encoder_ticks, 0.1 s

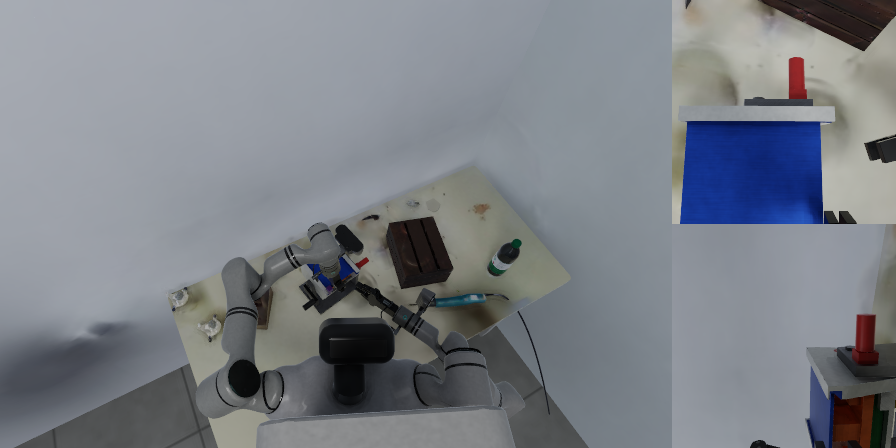R joints -7 104 -120 -75 -27 -48 133, 341 -70 158, 63 77 -2, -1 -1 -100, 23. L joints -79 -100 112 75 114 100 167, 348 11 177, 8 -12 -99, -81 -58 0, 7. Camera -146 48 1287, 54 -4 -84, -4 -100 2
1965,3231,687,1198,1743,1507,3557,23,1147,910,3317,2896,3339,3188,3944,7

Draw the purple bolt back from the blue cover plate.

1977,3253,696,1256,1752,1454,3530,21,1152,907,3320,2895,3344,3182,3945,7
